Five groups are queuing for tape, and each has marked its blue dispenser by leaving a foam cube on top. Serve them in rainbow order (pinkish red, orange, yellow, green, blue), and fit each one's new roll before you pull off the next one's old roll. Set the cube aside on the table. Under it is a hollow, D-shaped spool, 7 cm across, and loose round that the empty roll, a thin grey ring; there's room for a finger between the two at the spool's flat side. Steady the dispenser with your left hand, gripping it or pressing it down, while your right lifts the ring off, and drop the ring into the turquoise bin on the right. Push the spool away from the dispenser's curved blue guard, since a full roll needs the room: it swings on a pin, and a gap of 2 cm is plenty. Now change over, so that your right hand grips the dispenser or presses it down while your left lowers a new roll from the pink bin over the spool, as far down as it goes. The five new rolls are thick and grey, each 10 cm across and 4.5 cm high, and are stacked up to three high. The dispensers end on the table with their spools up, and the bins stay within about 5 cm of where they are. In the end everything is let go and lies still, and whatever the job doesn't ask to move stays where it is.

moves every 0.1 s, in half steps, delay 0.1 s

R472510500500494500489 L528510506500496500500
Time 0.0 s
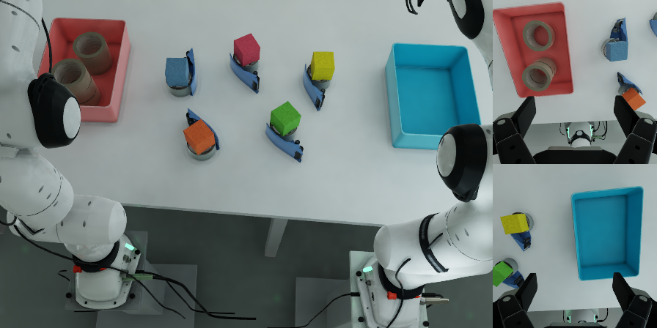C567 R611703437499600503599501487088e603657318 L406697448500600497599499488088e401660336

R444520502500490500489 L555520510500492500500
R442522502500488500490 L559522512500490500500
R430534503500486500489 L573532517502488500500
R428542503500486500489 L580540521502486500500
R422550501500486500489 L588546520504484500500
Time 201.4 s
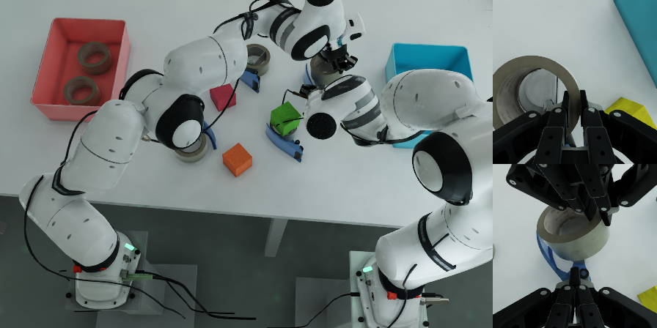C567 R556784434514566574595513471000e593659324 L570779447533594509579478442014e453709369

R495516492 L506516502
R495516492 L506514502504500502490
R495516492 L506508502
R495516492 L504504504
R495516492 L504500504
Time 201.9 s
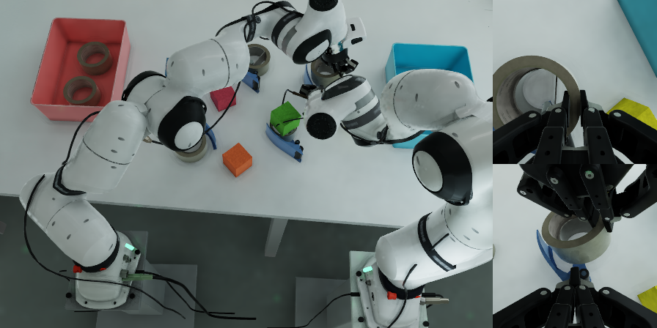C567 R556784434514566574595513471000e593659324 L571781447532594509578479441014e454710369

R495516492 L502500504
R495516492 L502500504
R495516492 L502500504
R495516492
R495516492
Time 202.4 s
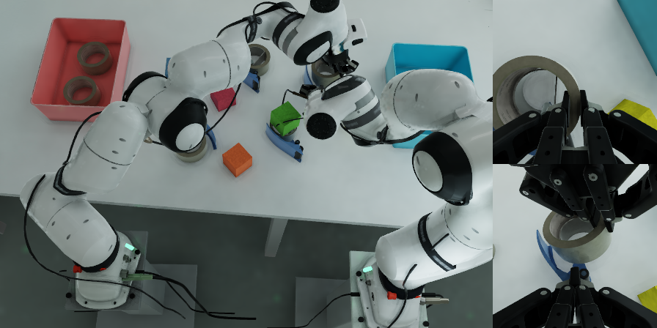C567 R556784434514566574595513471000e593659324 L571781447531594510578481441014e455710369

R495516492
R495516492
R495516492
R495516492
R495516492
R495516492 L502514494507506510490
R495516492 L501530490515512519490
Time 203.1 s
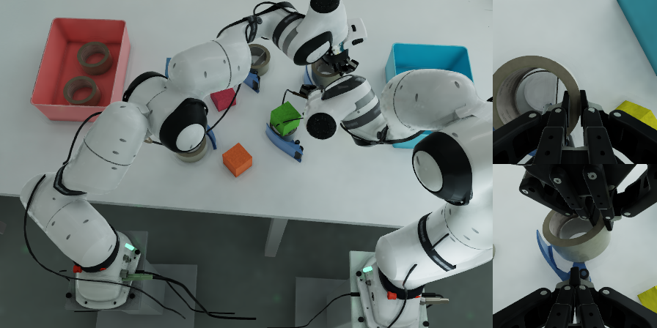C567 R556784434514566574595513471000e593659324 L571781447531594511578481441014e455711368

R495516492 L503544488522518527490
R495516492 L501552486524520530490
R495516492 L499552492518514523490
R495516492 L494552500509510515490
R497516492 L490538505503504510490
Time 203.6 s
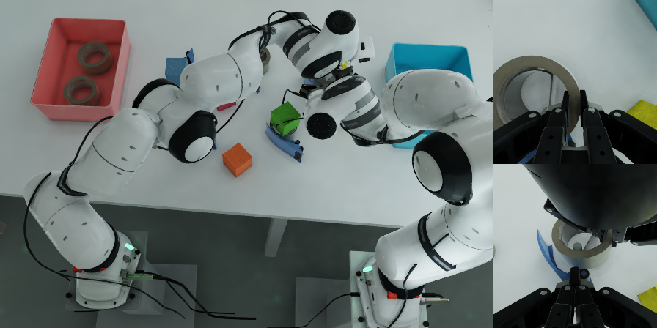C567 R556784434514566574595513471000e593659324 L573789445521596520575497434014e460714365

R497516492 L488522507503504508490
R497516492 L488512507502504506514
R497514492 L486512505502504506508
R497514492 L486512505502504506508
R497514492 L486512505502504506500
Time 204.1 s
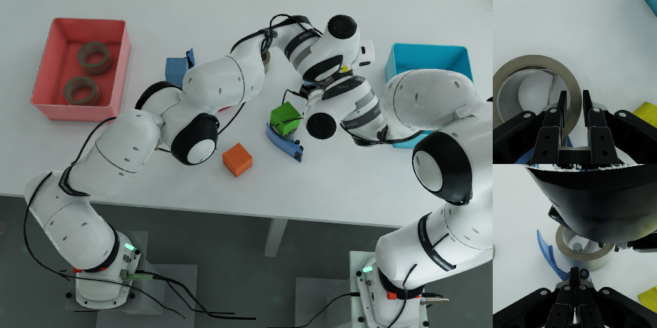C567 R556784434514566574595513471000e593659324 L573792445521596520575498433022e461716365

R497514492 L488510503500504506500
R497514492 L490506503
R497514492 L492502501
R497516492 L494498502
R497516492 L496498502
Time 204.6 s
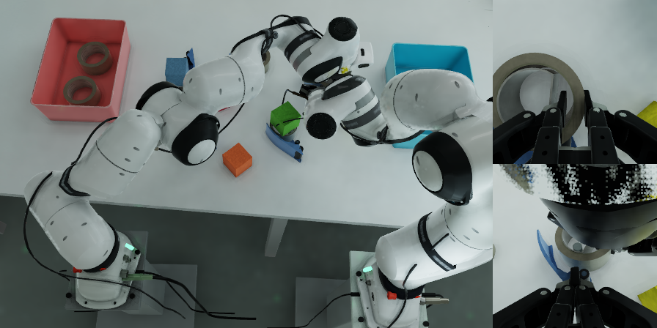C567 R556784434514566574595513471000e593659324 L572793445519596521574500432022e461717365

R497514492
R497516492
R497514492 L500472502
R497514492 L502444500
R497516492 L500418500
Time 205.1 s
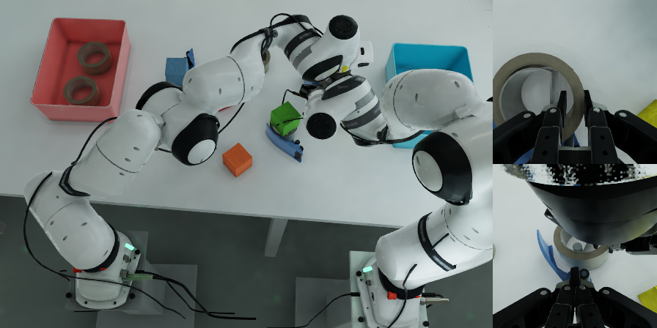C567 R556784434514566574595513471000e593659324 L571792446518596520573501432022e461716365

R497516492 L496400496
R497514492 L495416492500500498500
R497514492 L473426484502504496500
R497514492 L451436479504508494500
R497514492 L430440473503510492500
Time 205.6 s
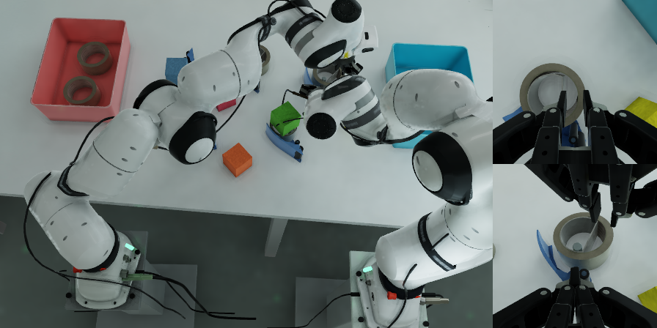C567 R556784434514566574595513471000e593659324 L571778448520595522573501432022e459712365

R495498484 L407446462503512492500
R495482478 L390452449503512492500
R492466470 L382460438503512492500
R494466470 L404476438500508494500
R497454454490504505500 L403482428500508494493
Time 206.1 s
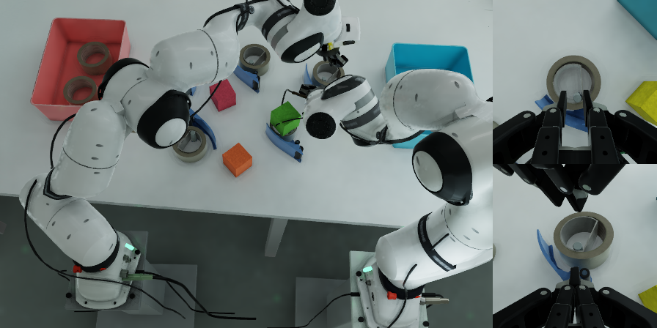C567 R555784434514567573595513470000e593659324 L559768448526593526568501427022e446692363

R508442441484510507500 L407484422499508492493
R515430429479514509500 L402482418501508488493
R520430439486510507500 L415486431499504490500
R522424436488508507515 L411484426501504490500
R523426430487512509515 L410482420501506490500
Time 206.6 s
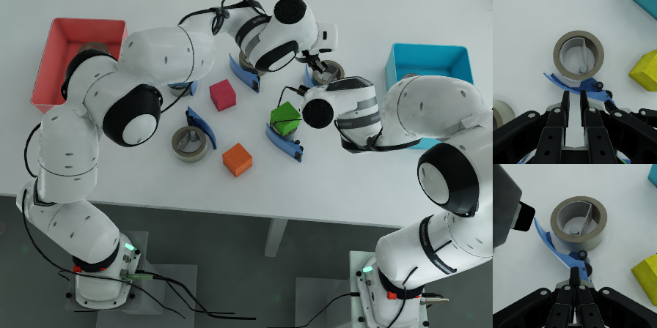C567 R554782427515576563591514461001e594658318 L547765441531591526563501423015e434677356

R525426422483514511513 L406482412503508488500
R522432438491508509500 L417486425501504490500
R522432434491510509514 L415486421503502490493
R521436430487512509514 L416486415503502490492
R517434423483514511513 L414486406505504488493
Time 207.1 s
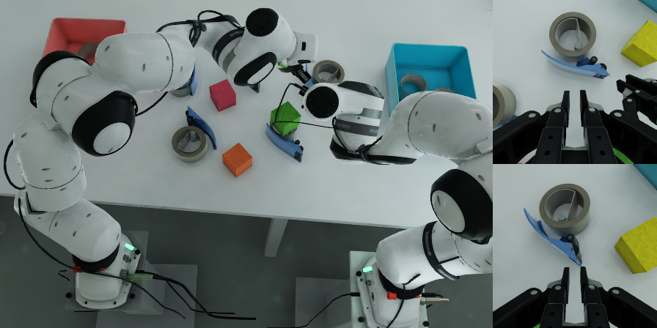C567 R555777418516584552586514452022e597656307 L537763431537589526558499419011e425668347

R514438437489508509500 L425488423503502490500
R504438438489508511515 L422488419505502492500
R496442434485510513515 L422488415507500489500
R487440431481512515514 L422488405507502489500
R490444445487508513500 L429492423507500491500
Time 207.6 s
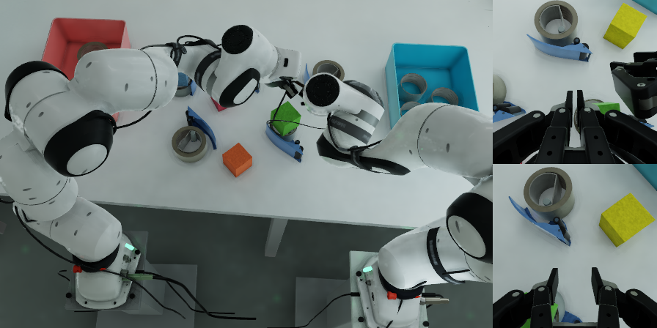C567 R553773409517590540580511442043e601655300 L530761418544586525552498415008e419662335

R477442459487508513514 L429490421507498491493
R466444468483510515514 L434488414509498489493
R452446471479512517513 L435488402509500487493
R459450481485508515500 L439492422509498491500
R451460493483508517515 L437490422509498491500
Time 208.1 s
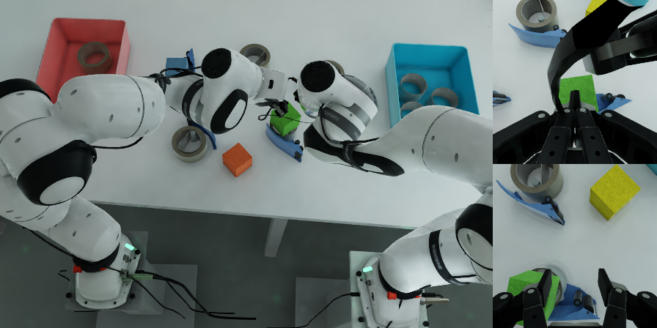C567 R548769401515595529574509433058e603655298 L525760404549583524547498412000e414659323

R444470502479510517515 L437488422509498489500
R434476508475510520514 L436490412509500487500
R445478512481506515500 L439492430507498489500
R441482518479508517515 L438492436507496489500
R441486518477508518515 L438490444507496491500
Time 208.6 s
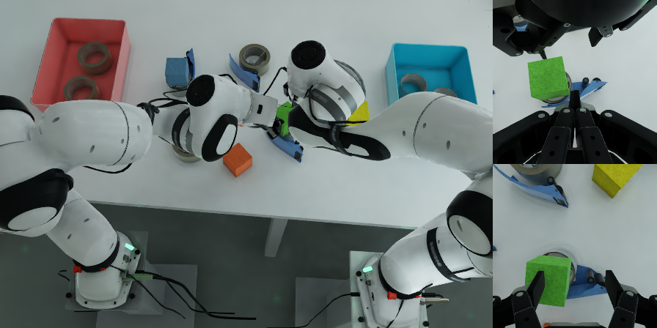C567 R539767401511598517567505426073e600655304 L522760389554580525542499409000e407658313

R441484518477510520513 L440492448505496492500
R447480518481506517500 L441492454505496492500
R459484515485504515500 L446494472503494492500
R469486510489500515500 L449494485503492492500
R476486506493500514500 L454496495504490494500
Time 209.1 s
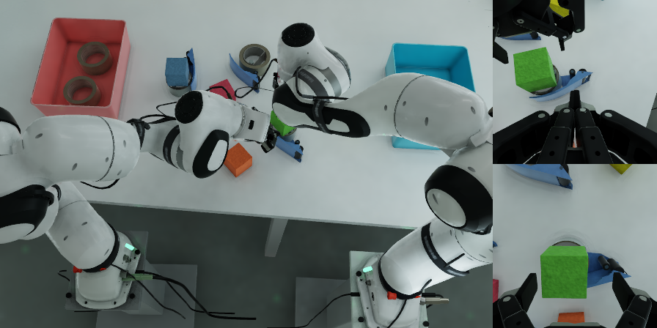C567 R532771404507600505560500420087e594657314 L519759381557579524539500408000e402658309

R480484503495498514500 L458496499502490494500
R480482503495498514500 L458496499502490494500
R478480505495498514500 L460496499502490494500
R478480507497498514500 L462496497502492496500
R480476507497496514500 L470498494
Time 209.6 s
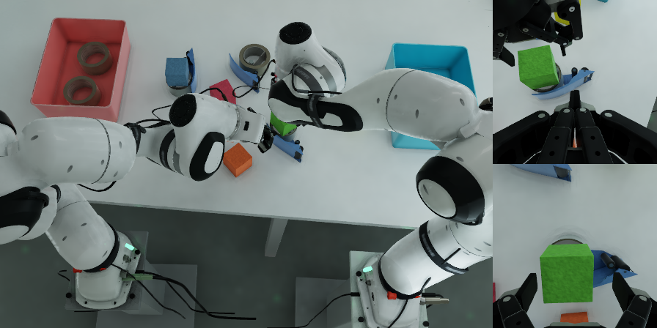C567 R530775404506600501558497419087e591658317 L517759381558577527541500409000e400658308

R482472507499496514500 L480498495
R484468505501496514500 L492500499
R484464505501496514500
R486464505501496514500 L506502502
R486464505501496514500 L508504501
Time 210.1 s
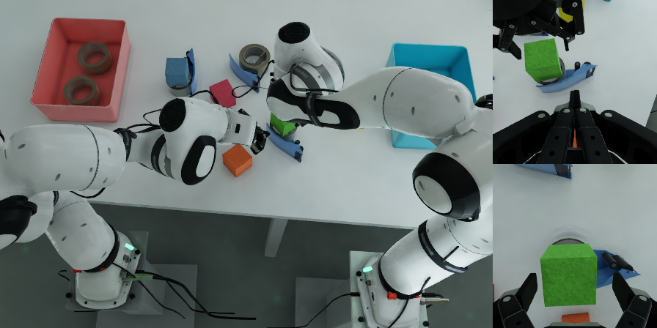C567 R529776405506600499557496418087e591658319 L513758380558576528543501410000e396658305

R490466503501494512500 L508504503
R496472498503496508500 L508504503
R500480494502496504500 L508504503
R501488492 L508504503
R505498490 L508504503
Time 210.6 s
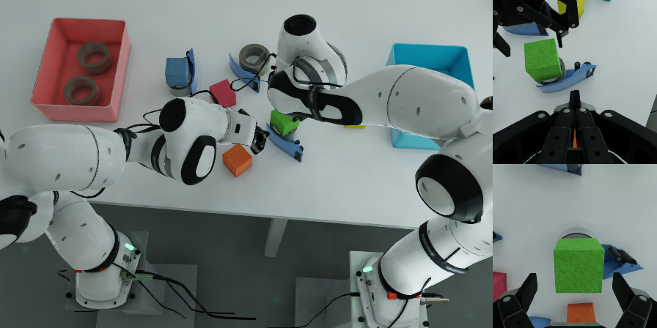C567 R527771406500600500559500419087e592658318 L513758380558576528543501410000e396658305

R507506489 L508504503
R507508491 L508504501
R506506494 L506504502
R504502498 L504502502
hold
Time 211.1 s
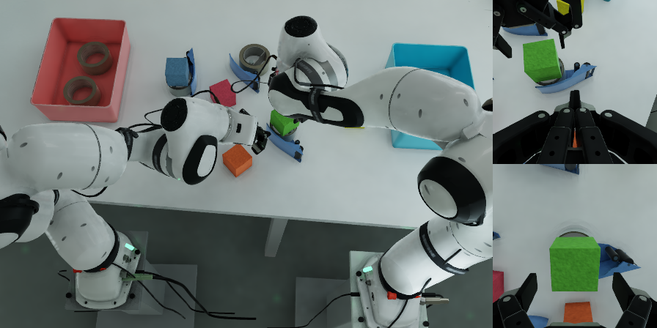C567 R528772405500600500560499420087e592658317 L513759380558577528543500410000e397658306

hold
hold
hold
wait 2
R500522502
R500544502
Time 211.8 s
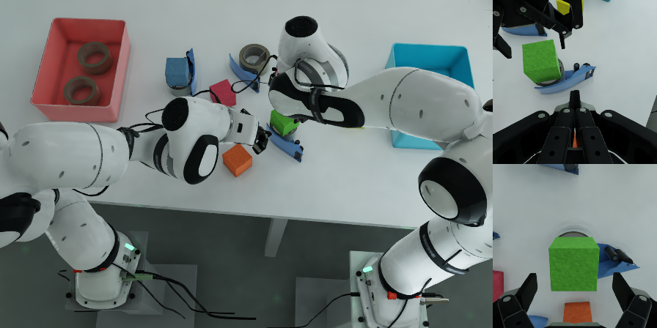C567 R528771405500600500560500420087e592657317 L514759380558577528543500410000e397658306

R500564502
R498578504
R497564508
R493546513
R493526514498502500460
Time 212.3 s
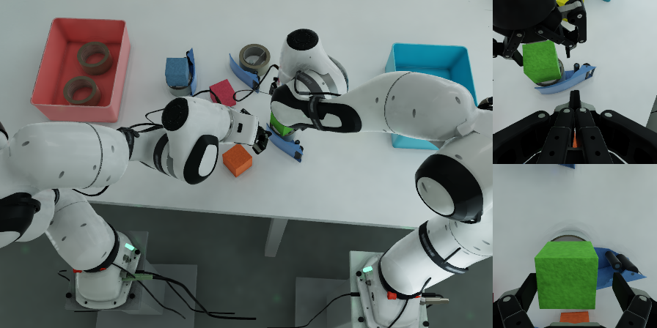C567 R529780403500600500560500420087e591658318 L514759380558577528543500410000e397658306

R493516514500502500460
R493512514500502500460
R491512513500500500460
R493512511498500498460
R493512511498500498460
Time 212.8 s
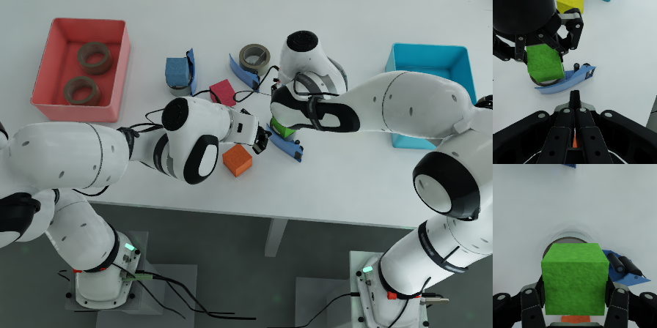C567 R529781404500600500559501420061e591658319 L514759380558577528543500410000e397658306

R493510511498500498460
R495510508
R496510504
R498510502
R500510500
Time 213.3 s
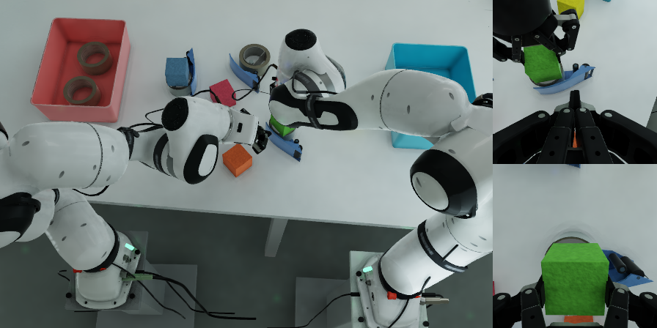C567 R528781405499600501559501420061e590659320 L514759381558577528543500410000e397658306

R500480500
R500450500
R500450500
R527442488
R554440472
R572438463
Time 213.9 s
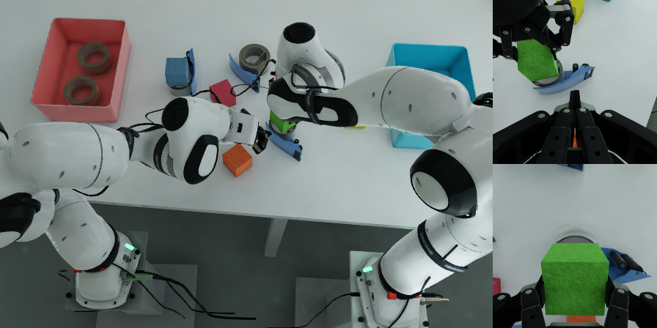C567 R528777406500600500559500419061e591658319 L514759380558577528543500410000e397658306

R589452454
R600470443
R608486435
R586490442
R583498446
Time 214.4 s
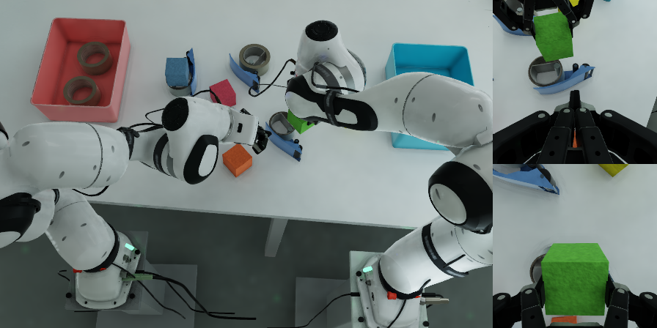C567 R541774403501600498559498419061e597656312 L514759381558577528543500410000e397658306

R581506449
R591514448
R573508455
R575514455506498502490
R575522455506498502490
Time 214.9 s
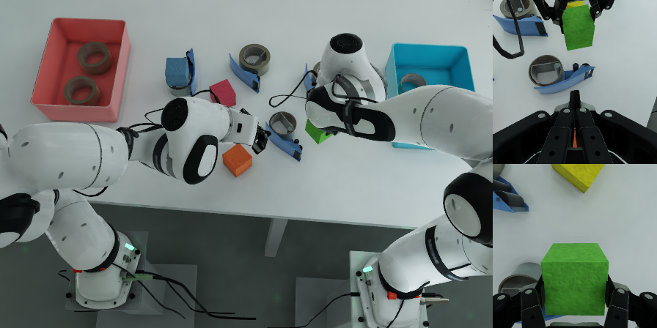C567 R554779397501600497558497419061e601655306 L514759380558577528543501410000e397658306

R583532452506498502490
R567522457506498500490
R556530464506496500490
R544540469506496498490
R532548476506496498490
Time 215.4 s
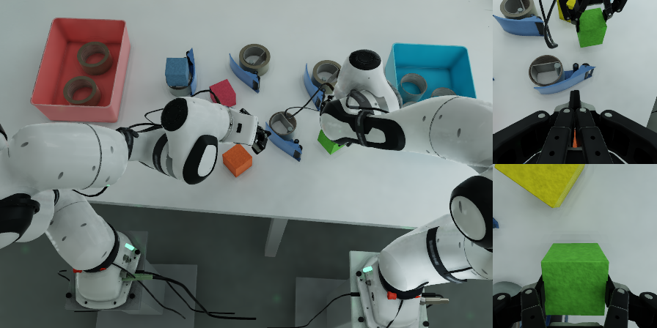C567 R564786393499600498558498418061e603655304 L514758380558577528543501410000e397658306

R527554480506496498490
R519540487504496496490
R517524491502494496490
R516510495502494496521
R516508493502494496521
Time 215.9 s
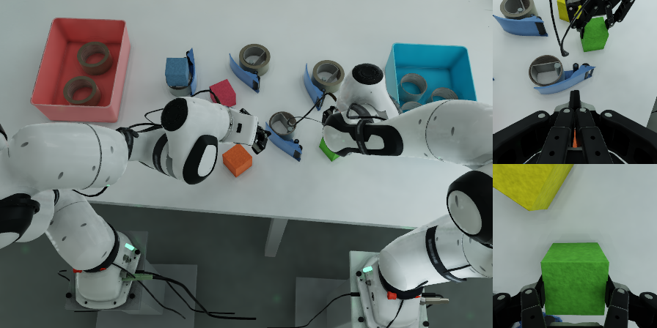C567 R565793391498600499557500418061e603655305 L514758380558577528543501410000e397658306

R516508493502496496521
R516508493502496496514
R514504495
R510498497
R504496498
